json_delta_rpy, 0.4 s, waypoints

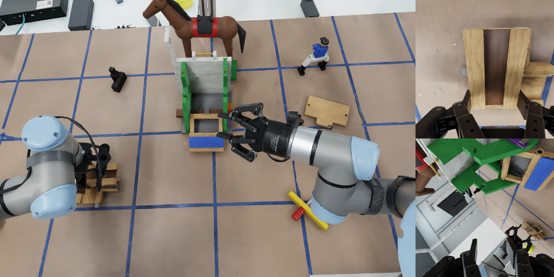R 464 -30 215, 42 87 -27, -67 9 -74, 45. L 405 377 30, 0 17 -99, -100 1 0, 64. Camera 175 -20 791, 40 4 -91, -2 -100 -5

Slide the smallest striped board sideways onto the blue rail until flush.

{"right": {"position": {"x": -33.8, "y": 22.8, "z": 29.1}, "rotation": {"roll": -20.6, "pitch": -39.9, "yaw": 17.3}, "grip": 0.52}, "left": {"position": {"x": 0.0, "y": 0.0, "z": 0.1}, "grip": 0.27}}
